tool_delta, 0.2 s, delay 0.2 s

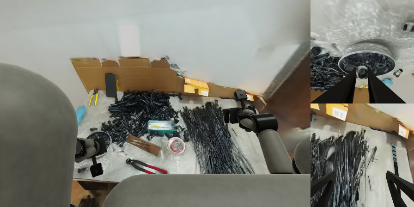R 405 535 454, 13 66 74, 98 -20 1, 89. L -264 635 302, -15 91 40, -94 0 -35, 19. Base. Camera 700, 1 72 69, 100 -2 0

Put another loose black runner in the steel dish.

R500500500500500500500 L509510520499501501481 B500500500
